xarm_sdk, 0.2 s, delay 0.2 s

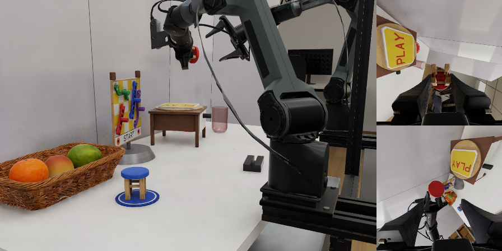R 381 -214 333, 66 59 -47, -51 -10 -85, 85. L 453 -130 316, 37 -87 -33, 25 -25 94, 40. Camera -123 877 282, 48 -86 -18, -87 -49 0
right.set_servo_cartesian([380.7, -214.4, 332.6, -118.6, 13.9, -55.5])
right.set_gripper_position(726)
left.set_servo_cartesian([452.8, -130.5, 316.4, 109.5, 7.0, 25.4])
left.set_gripper_position(337)

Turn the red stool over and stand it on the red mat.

right.set_servo_cartesian([400.6, -205.3, 338.9, -117.6, 30.4, -60.0])
right.set_gripper_position(730)
left.set_servo_cartesian([455.9, -122.5, 330.0, 107.1, 11.2, 27.6])
left.set_gripper_position(289)
